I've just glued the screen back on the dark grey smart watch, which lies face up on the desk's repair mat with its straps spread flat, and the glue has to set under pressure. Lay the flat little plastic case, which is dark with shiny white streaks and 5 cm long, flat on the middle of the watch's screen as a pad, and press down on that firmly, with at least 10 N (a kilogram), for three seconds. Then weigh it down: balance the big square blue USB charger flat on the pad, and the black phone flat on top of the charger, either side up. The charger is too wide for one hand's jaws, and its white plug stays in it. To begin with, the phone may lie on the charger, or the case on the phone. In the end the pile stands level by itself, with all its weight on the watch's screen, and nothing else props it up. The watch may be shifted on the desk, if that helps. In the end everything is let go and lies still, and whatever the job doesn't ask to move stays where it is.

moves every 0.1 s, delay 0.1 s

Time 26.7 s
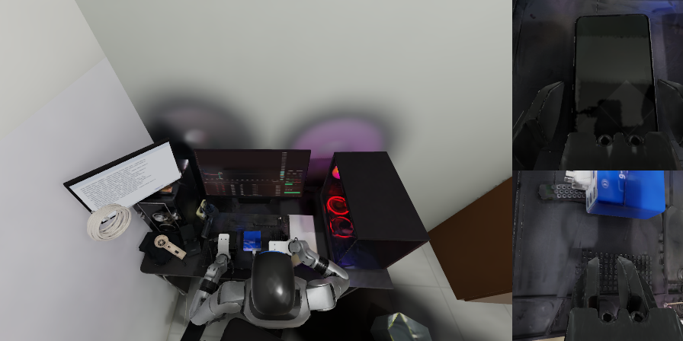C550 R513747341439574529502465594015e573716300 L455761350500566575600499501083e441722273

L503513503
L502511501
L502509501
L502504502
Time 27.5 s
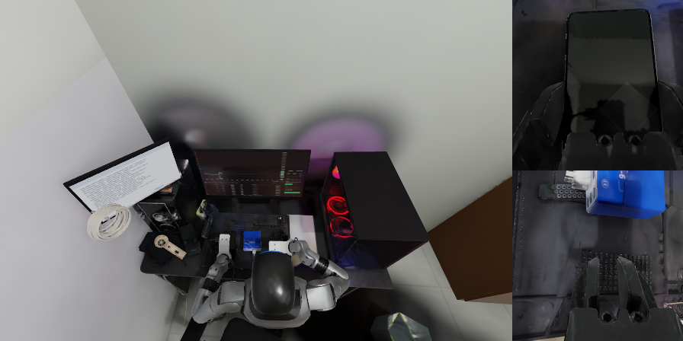C550 R513747341439574529502465594015e573716300 L455765351499565576600499501078e443723274

L503503498499501500487
L502503498499501500487
L501501498
L501498498
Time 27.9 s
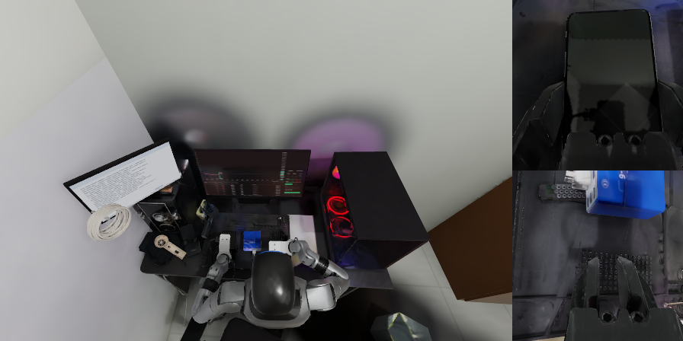C550 R513747341439574529502465594015e573716300 L455765351500565576600499501078e443723274

L504488498499502500490
L506479499500503500490
L511465501501505499490
L516452505503506499490
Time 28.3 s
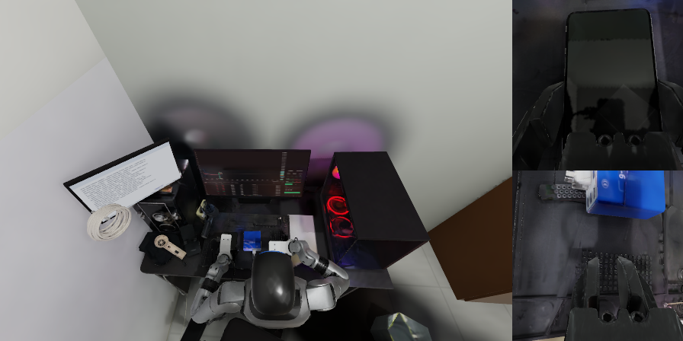C550 R513747341439574529502465594015e573716300 L457762349503568573600501496078e441721275

L524448505504510498490
L530450504504514498490
L537461503503518498490
L542469502503520498490e500498525
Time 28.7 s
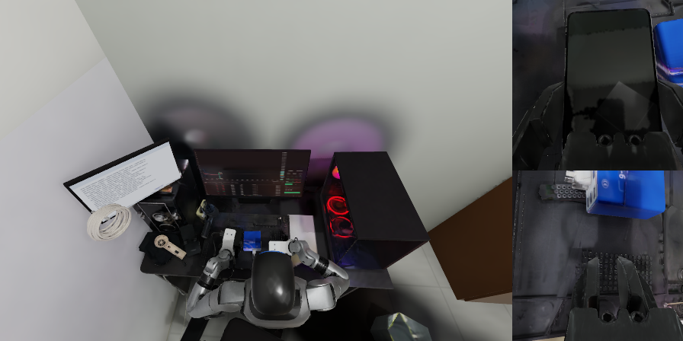C550 R513747341439574529502465594015e573716300 L466747350514567573598501480078e438719280

L545484500502522498490e505503523
L546494498501522498490
L539501499501519499490
L531503502502514500490
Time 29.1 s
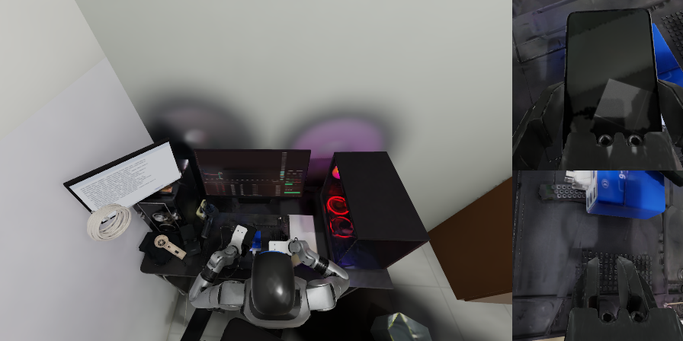C550 R513747341439574529502465594015e573716300 L482745350534567566590498456078e439719287

L519504503502509500490
L512502504503505499490
L505498505503501498490
L503493506504500498490
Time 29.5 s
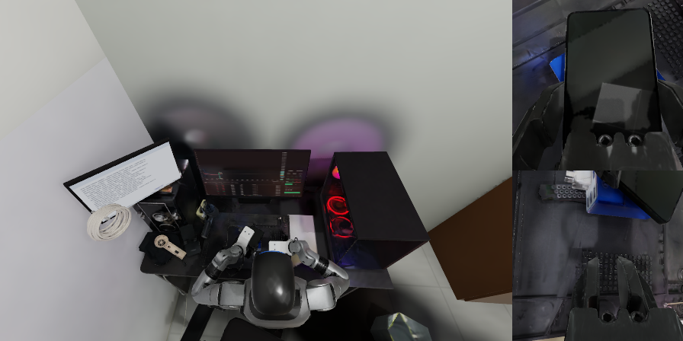C550 R513747341439574529502465594015e573716300 L487748349539568562585499448078e441720290

L502492506503499498490
L502491506504499498490
L501491506504499498490
L502491506504499498490
L501492506503500498490
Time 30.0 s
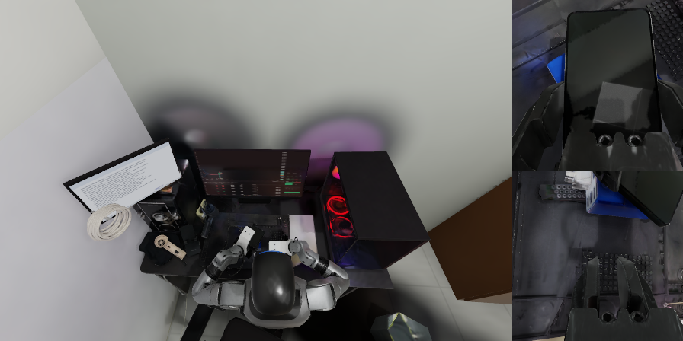C550 R513747341439574529502465594015e573716300 L487748349540567562585498448078e441720290

L500494504
L500496503
L499499501
L500500501
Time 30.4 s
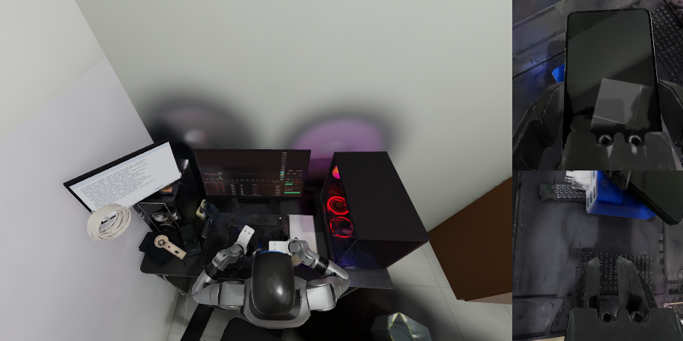C550 R513747341439574529502465594015e573716300 L487747351540566564585499448078e441720290

hold
hold
hold
hold
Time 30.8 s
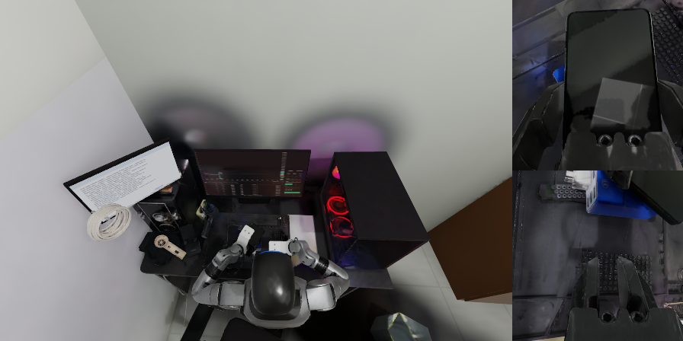C550 R513747341439574529502465594015e573716300 L487746351540566564585498448078e441720290

L500504500
L500507500
L501509500
L501510499
L501506499
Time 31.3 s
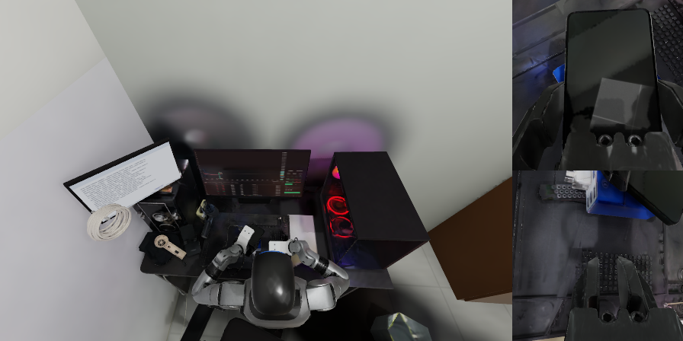C550 R513747341439574529502465594015e573716300 L487749351540566564585499448078e441720290

L501504499
L502502498500500500514
L501502498500500500507
L501501498500500500505
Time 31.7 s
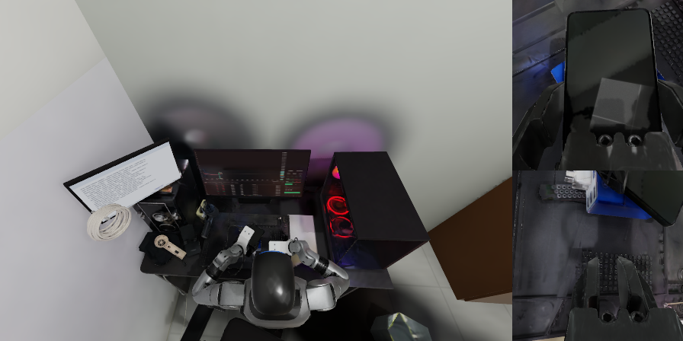C550 R513747341439574529502465594015e573716300 L487749352540565565586499448083e441720289

L501503497
L500503498
L500503498
L500497499
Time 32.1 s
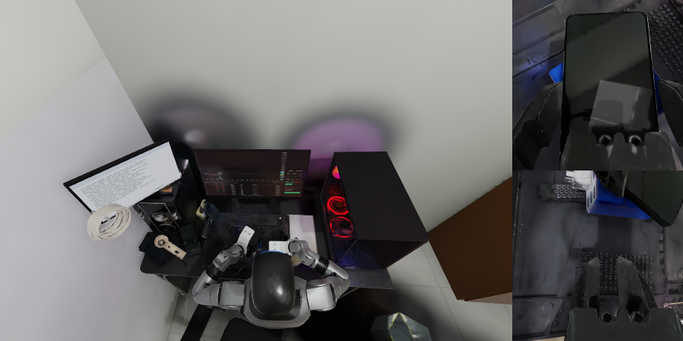C550 R513747341439574529502465594015e573716300 L487749351540565564585499448083e441720289

L500492499
L497483494
L494476489
L484474475
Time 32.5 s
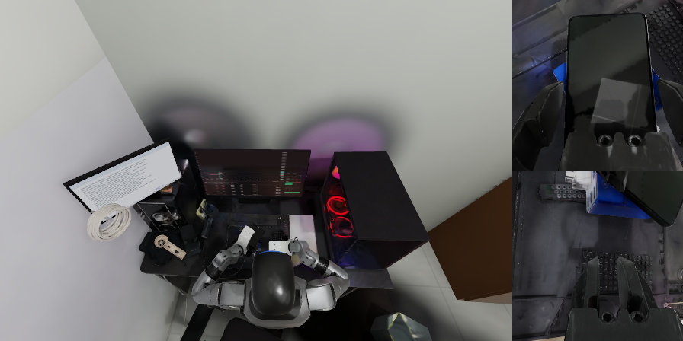C550 R513747341439574529502465594015e573716300 L486745350539566565586500448083e439718287

L478474463
L479476465
L486475476503500497500
L494482491504500497500
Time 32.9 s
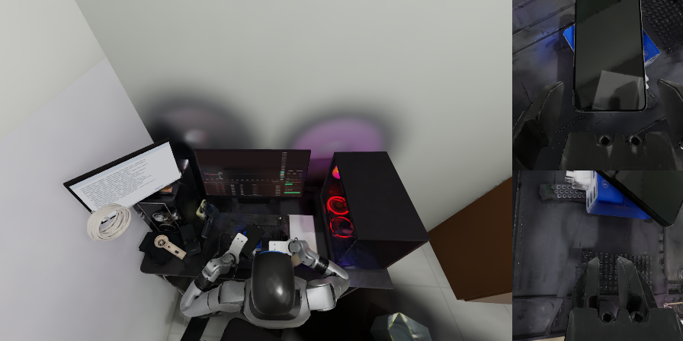C550 R513747341439574529502465594015e573716300 L478739337538567563586499449083e434712277

L498489498503500498500
L501494502
L500498501
hold
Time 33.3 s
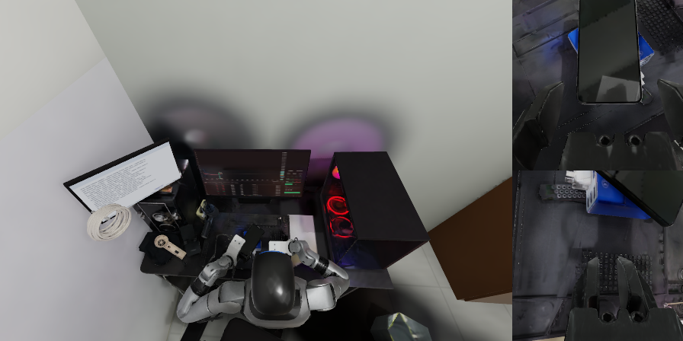C550 R513747341439574529502465594015e573716300 L478737336539565565586500449083e433711274

hold
hold
hold
hold
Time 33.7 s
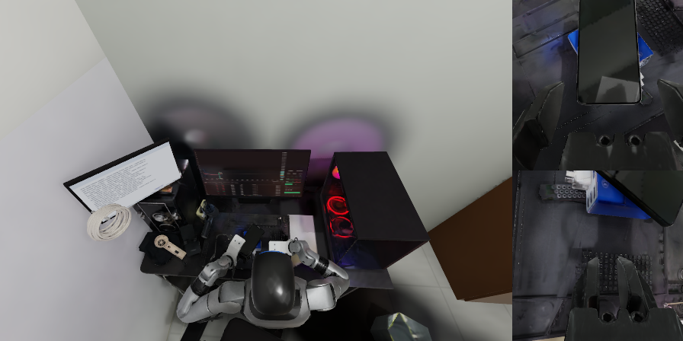C550 R513747341439574529502465594015e573716300 L478736336539565565586500449083e433710274

hold
hold
hold
hold
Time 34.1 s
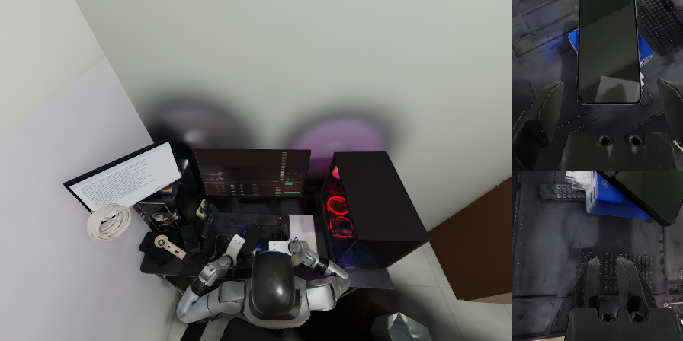C550 R513747341439574529502465594015e573716300 L478737336539565565586499449083e433710274

hold
hold
hold
hold
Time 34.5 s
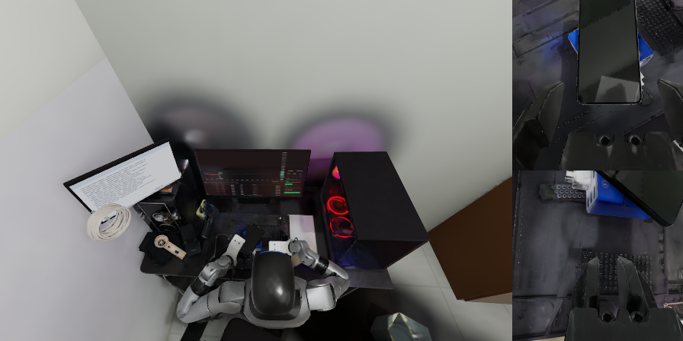C550 R513747341439574529502465594015e573716300 L478737336539565565586499449083e433710274

hold
hold
hold
hold
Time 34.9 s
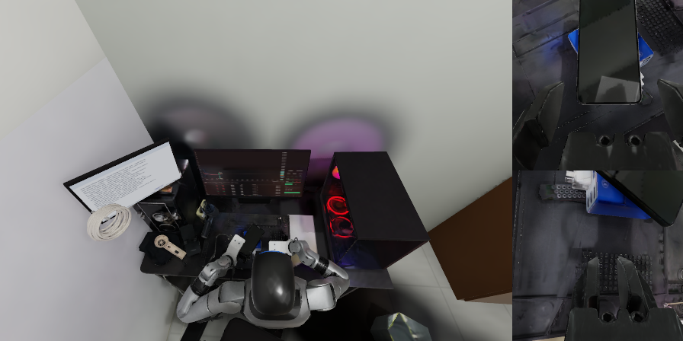C550 R513747341439574529502465594015e573716300 L478737336539565565586499449083e433710274

done
